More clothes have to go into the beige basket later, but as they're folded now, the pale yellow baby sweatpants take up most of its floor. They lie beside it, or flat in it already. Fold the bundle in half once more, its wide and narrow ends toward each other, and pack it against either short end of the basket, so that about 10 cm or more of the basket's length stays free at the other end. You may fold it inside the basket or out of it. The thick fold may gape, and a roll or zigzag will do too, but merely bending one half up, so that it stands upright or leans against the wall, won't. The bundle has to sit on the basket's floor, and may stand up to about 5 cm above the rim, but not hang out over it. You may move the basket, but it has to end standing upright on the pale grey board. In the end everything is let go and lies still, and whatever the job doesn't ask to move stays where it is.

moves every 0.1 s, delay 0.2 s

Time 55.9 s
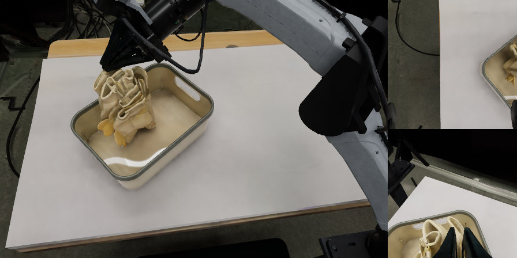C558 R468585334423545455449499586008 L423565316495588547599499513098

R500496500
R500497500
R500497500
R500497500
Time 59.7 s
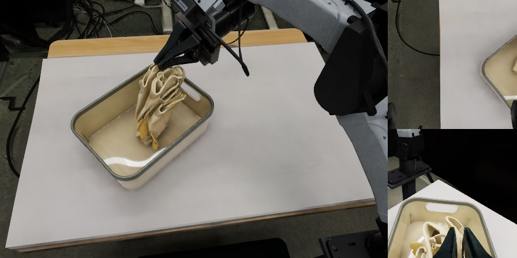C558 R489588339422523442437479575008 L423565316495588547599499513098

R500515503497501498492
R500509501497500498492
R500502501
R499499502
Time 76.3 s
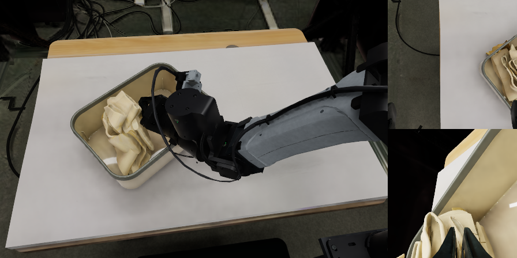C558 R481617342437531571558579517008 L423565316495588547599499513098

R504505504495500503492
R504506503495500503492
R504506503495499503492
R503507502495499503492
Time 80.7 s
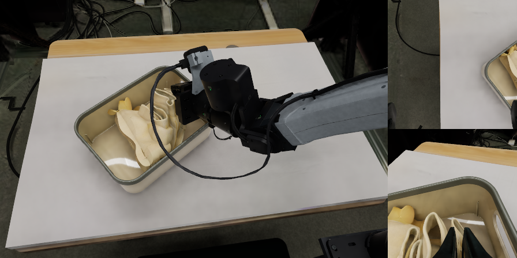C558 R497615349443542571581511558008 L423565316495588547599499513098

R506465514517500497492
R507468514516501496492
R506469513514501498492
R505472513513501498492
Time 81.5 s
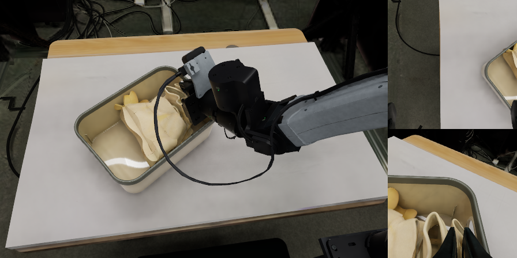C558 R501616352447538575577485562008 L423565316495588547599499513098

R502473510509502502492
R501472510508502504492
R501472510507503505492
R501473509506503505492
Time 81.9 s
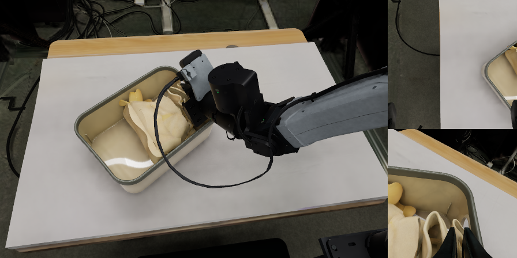C558 R501616353448538576575478562008 L423565316495588547599499513098

R501473509506503505492
R500474508505503505492
R499476506504502505492
R498477504504501505492
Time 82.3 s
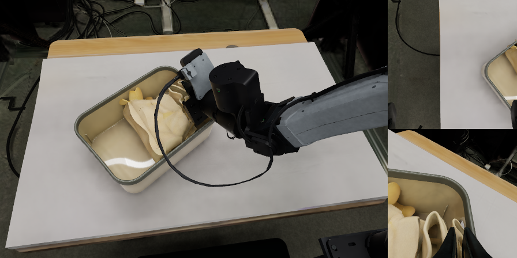C558 R502616354449536578576477561008 L423565316495588547599499513098

R497479503503500505492
R497484503502500504492
R497490502
R497495501
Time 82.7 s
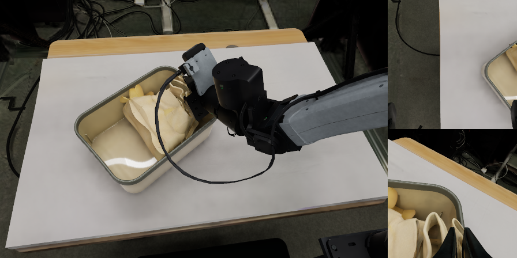C558 R502611355449533580577477559008 L423565316495588547599499513098

R498497500
R498498500
hold
hold
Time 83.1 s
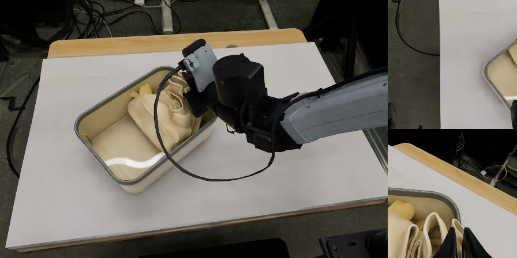C558 R502610355449532580578477559008 L423565316495588547599499513098

hold
hold
hold
R496501496504498493492
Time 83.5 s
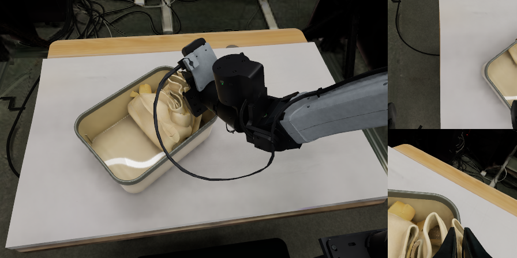C558 R502609355449531580578478559008 L423565316495588547599499513098

R494501494508496487492
R492501492512494481492
R490503490514494477492
R488505488514494475492
R489508488513494475492
R489511487512495475492
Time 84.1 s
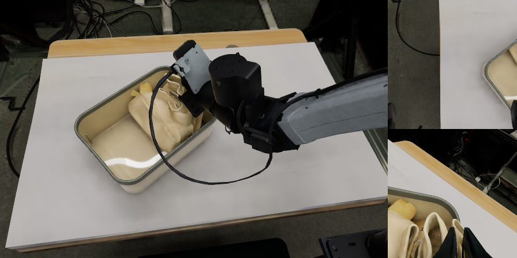C558 R499607353449529581569459559008 L423565316495588547599499513098

R489514487512496475492
R488516486512496475492
R488520486511496474492
R489525487510496474492
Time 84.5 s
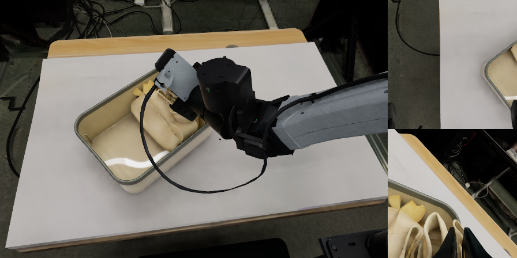C558 R494604350449527582557440556008 L423565316495588547599499513098

R489526487510496475492
R489527486510496476492
R488527486509496476492
R489527486508496478492
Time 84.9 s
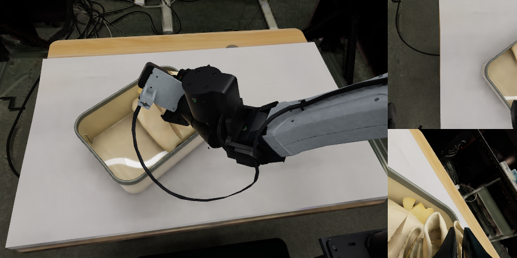C558 R491605347451527583545427551008 L423565316495588547599499513098

R491526487507496480492
R493526489506497481492
R496525492504498485492
R496524492503498486492
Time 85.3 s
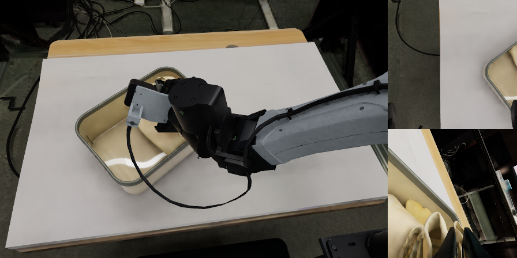C558 R487607343451527583530416545008 L423565316495588547599499513098

R495525491503498486492
R493525490503497485492
R493526489504497485492
R496525491503498487492
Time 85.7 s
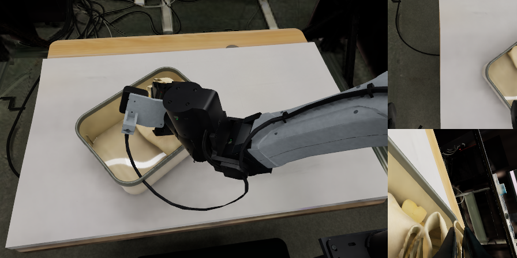C558 R485607342452527583524413542008 L423565316495588547599499513098

R498525493501499489492
R500524495500499491492
R500523495500499492492
R500524495500499492492
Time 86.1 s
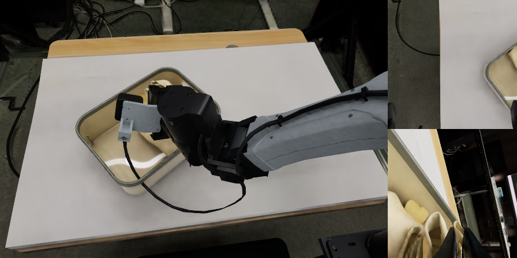C558 R485608341452527583520411540008 L423565316495588547599499513098

R500524495500499492492
R500520495499500493492
R501516496499500495492
R502514498499500497492
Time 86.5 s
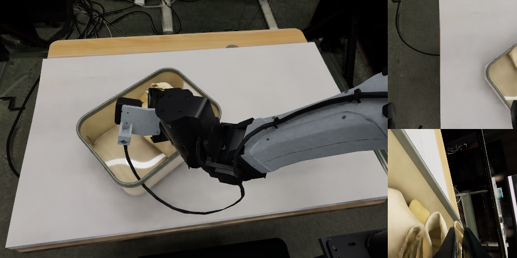C558 R484610340452528583516410540008 L423565316495588547599499513098

R502513498499500497492
R503511498498500497492
R503510498
R502509499
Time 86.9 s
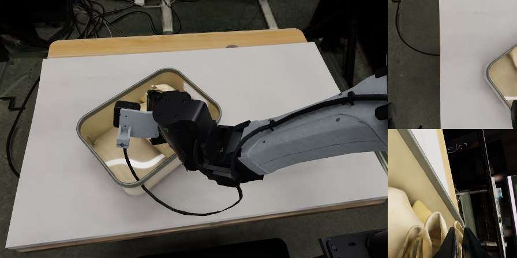C558 R484611340453528584515409539008 L423565316495588547599499513098

R502508499
R502507499
R502506499
R501505499
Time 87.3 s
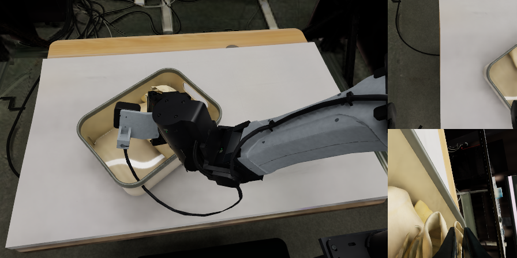C558 R484612340453529584514409540008 L423565316495588547599499513098

R501505499
R501504499
R501504499
R501504499
R501503499
R501503500
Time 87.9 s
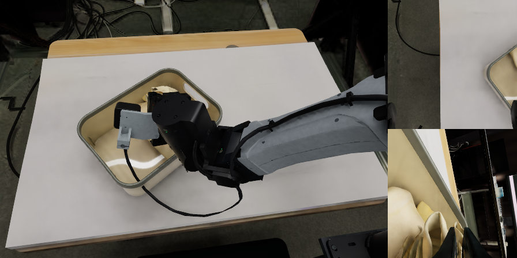C558 R484612340454530583515410540008 L423565316495588547599499513098

R501502500
R501502500
R501502500
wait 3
R500501500501500500528
R500500500501500500528
R498500499500500499519
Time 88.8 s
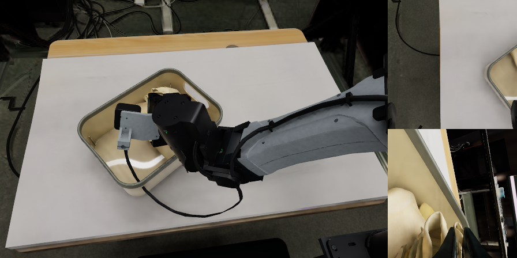C558 R484613339453530583514410541016 L423565316495588547599499513098

R497498501
R490490500
R482485497502502503500
R478479494501502505500
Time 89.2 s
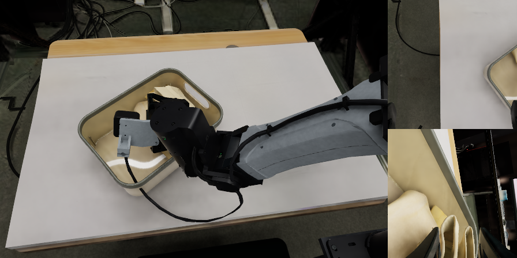C558 R483615337452533581510410542034 L423565316495588547599499513098

R477472492500503507500
R488458486495504513500
R497444481491506519500
R506431478487508525500
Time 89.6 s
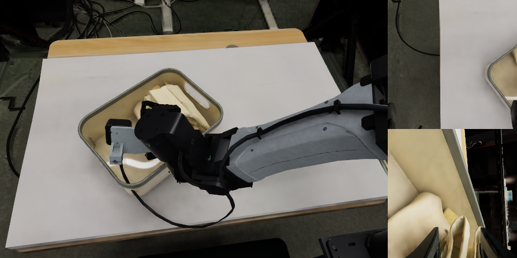C558 R481619334456540580503411546035 L423565316495588547599499513098

R500430485492507527500
R500421485491507532500
R510428485488508529500
R518432484485509528500
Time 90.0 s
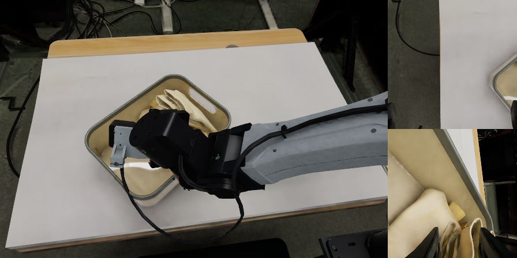C558 R486614327459549577512419558035 L423565316495588547599498513098

R519432486483511530500
R520436486482512530500
R521440488482512530500
R521442489482512530500
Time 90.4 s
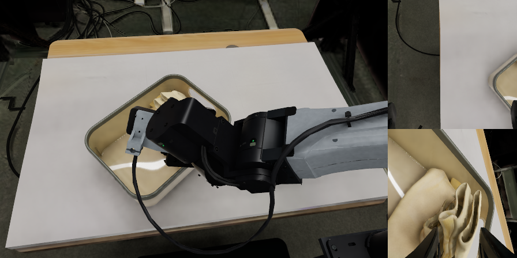C558 R498607321464561570525434570035 L423565316495588547599498513098

R523444489482512529500
R524446490481513528500
R521448491483512526500
R516450492485510525500
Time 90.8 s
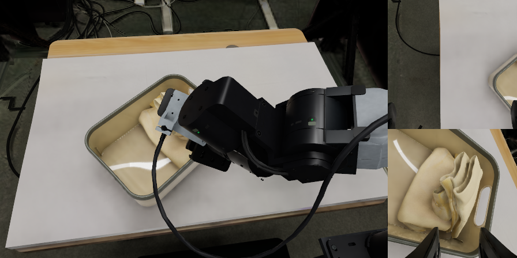C558 R508602317465570562539451578035 L423565316495588547599498513098

R510452494488509524500
R501454498494506522500
R498454499496505521500
R500456499497504519500
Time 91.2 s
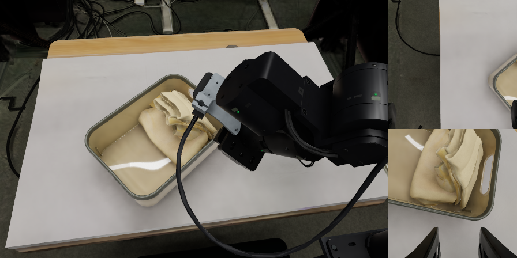C558 R518598313465578552553471580035 L423565316495588547599498513098

R501455500498504518500
R499454501499503518500
R498455501500503518500
R498455502500503518500
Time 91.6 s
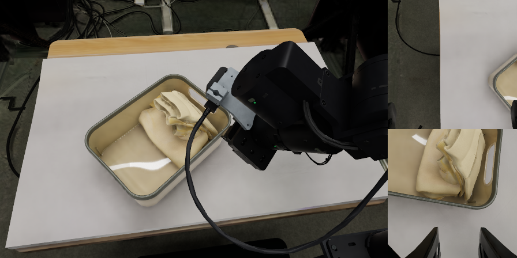C558 R522598312465581547557479579035 L423565316495588547599498513098

R498455502500503517500
R498456502501503517500
R494456503503502517500
R492455504504501516500
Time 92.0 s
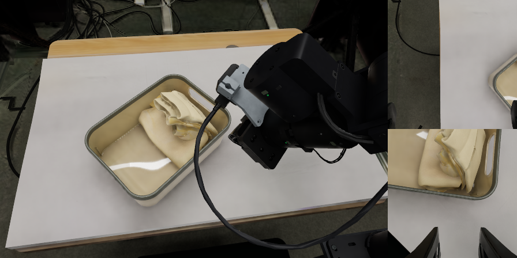C558 R524597311465583544560484578035 L423565316495588547599498513098

R492457505505501515500
R491457506506501515500
R491457506506501515500
R491457506506500515500
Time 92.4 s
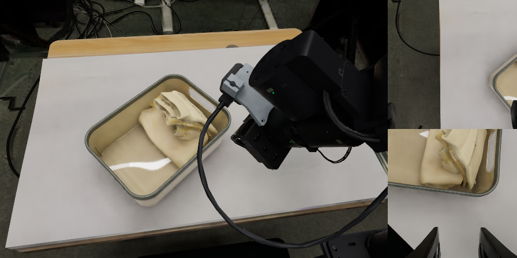C558 R525597310464583543561486578035 L423565316495588547599498513098

R491460506506500513500
R493472504504500509500
R496488502502500504500
R498498501
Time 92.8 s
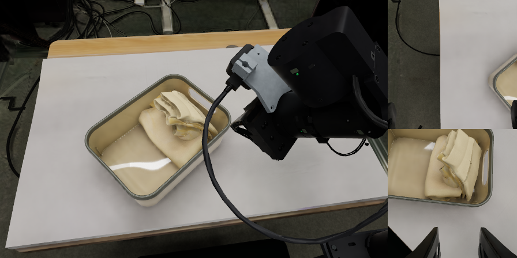C558 R523588312456577546563490577035 L423565316495588547599498513098

hold
hold
hold
R491507510499496500465
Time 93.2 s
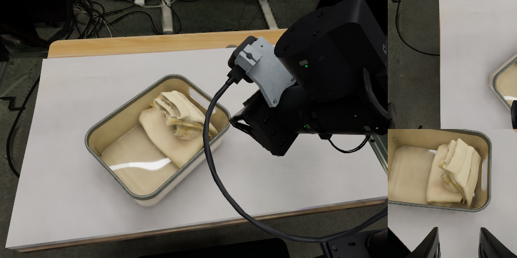C558 R522586312454576547563490577035 L423565316495588547599498513098

R483514521498492500465
R479522524496488498488
R476527522495485497500
R473525520495483498500
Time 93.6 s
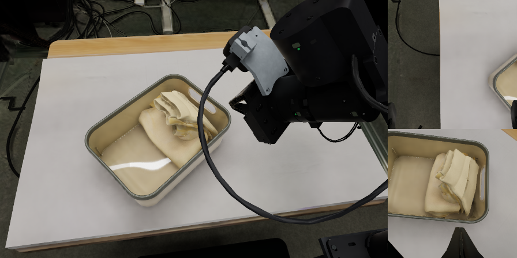C558 R519588319452575546562492578000 L423565316495588547599498513098

R473522519495482499500
R473523519495482499500
R472523520495482500500
R473522519496483500500
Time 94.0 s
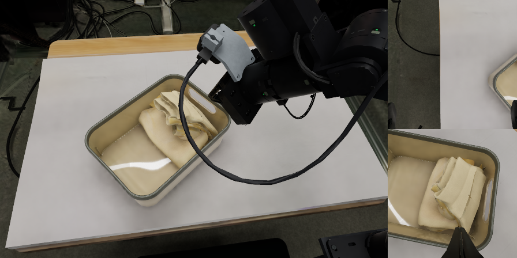C558 R511595329447577536552496585000 L423565316495588547599498513098

R474524514496484500500
R474526511497485500500
R475527507498488500500
R478528505498490500500
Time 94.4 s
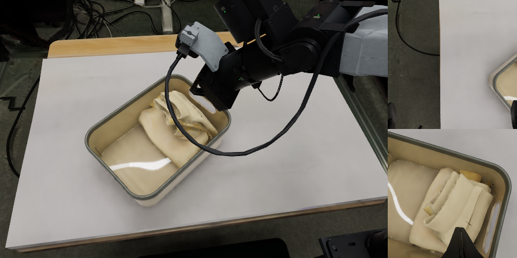C558 R503602336443578527541499591000 L423565316495588547599498513098

R486520501498493499500
R490517497499494499500
R492515495499496500500
R492517492499497500500
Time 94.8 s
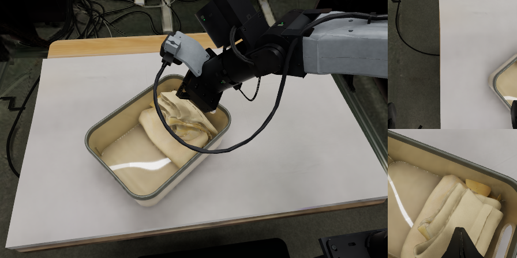C558 R498608338441578523536500593000 L423565316495588547599498513098

R495525489497497498500
R498530486496497496500
R499534484495497495500
R499533483495497495500
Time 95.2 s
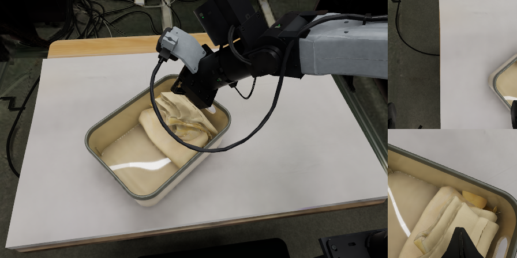C558 R496607340438574525535498594000 L423565316495588547599498513098

R500531485495498495500
R500531485495499495500
R500531485495499495500
R502530486495499495500
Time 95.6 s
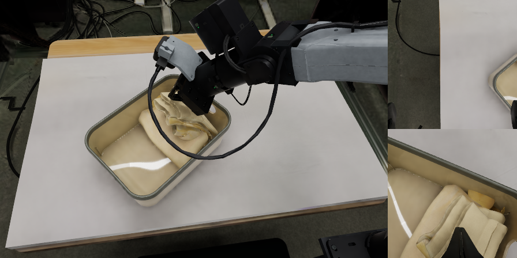C558 R494610339438575524534498594000 L423565316495588547599498513098

R504527488496499495500
R504524489496499495500
R504523489496499495500
R504523489496499495500
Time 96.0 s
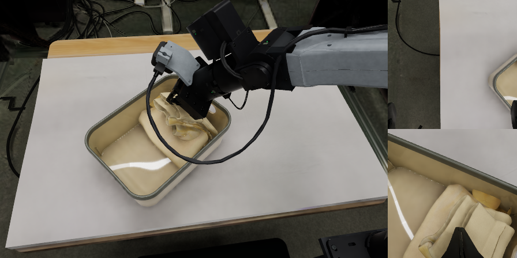C558 R494612338438575523534498594000 L423565316495588547599498513098

R504523489496500495500
R503519491497500496500
R503515493497500496500
R504514495497500496500
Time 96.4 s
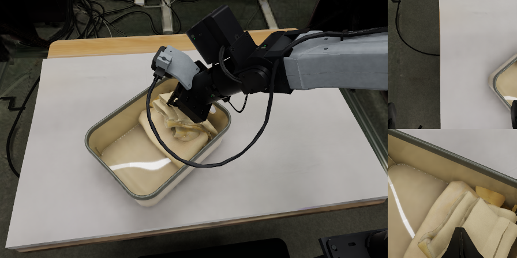C558 R494614336438576522533499594000 L423565316495588547599498513098

R504512496498500497500
R505511496498500497500
R505511497498500497500
R504510497498500497500
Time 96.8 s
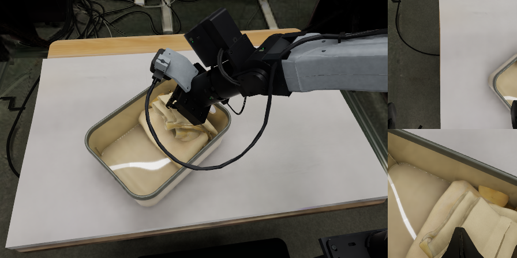C558 R493615336439576522533499594000 L423565316495588547599498513098

R504509497498500497500
R503508498
R503508498
R503508498
R503508498
R503507498
R503507498
R503507498
R503507498
R503507498
R503508498
R505495499499500498540
R508483499499500498540
R513471495499501499540
R515460494500502502521
